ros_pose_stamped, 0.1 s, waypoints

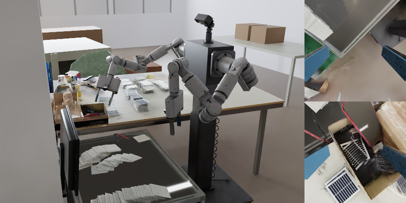R 639 -289 201, 40 31 -86, 81 -56 18, 94. L 404 423 275, -7 0 -100, -69 -73 5, 94. Camera 985 1678 921, -32 -88 -34, -94 34 0
right_pose: {position: {x: 0.6391, y: -0.2893, z: 0.2010}, orientation: {x: -0.844, y: -0.467, z: -0.260, w: 0.040}}
right_gripper: {position: 0.0940}
left_pose: {position: {x: 0.4039, y: 0.4233, z: 0.2754}, orientation: {x: 0.928, y: -0.370, z: -0.033, w: 0.014}}
left_gripper: {position: 0.0940}

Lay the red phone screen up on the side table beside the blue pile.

right_pose: {position: {x: 0.6455, y: -0.2741, z: 0.2039}, orientation: {x: -0.777, y: -0.569, z: -0.269, w: -0.029}}
left_pose: {position: {x: 0.4039, y: 0.4234, z: 0.2753}, orientation: {x: 0.929, y: -0.369, z: -0.033, w: 0.015}}
